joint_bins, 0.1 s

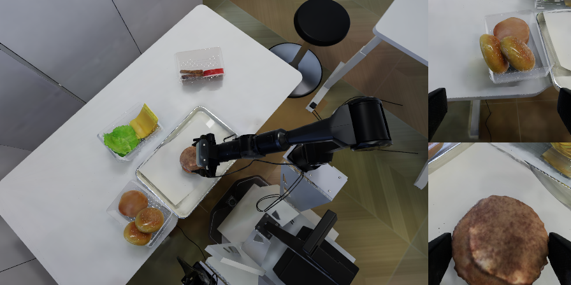R joints 46 90 -42 4 -3 -2, 280 4 78, 53 52 -67, 70 -72 -1, 87. L joints -5 0 -27 4 68 -5, 95 289 168, 80 3 -61, 0 -100 -6, 100. Camera 161 42 759, 16 -18 -97, -73 -68 1

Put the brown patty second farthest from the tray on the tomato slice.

128 128 128 127 128 129 207 128 128 128 128 128 128 255
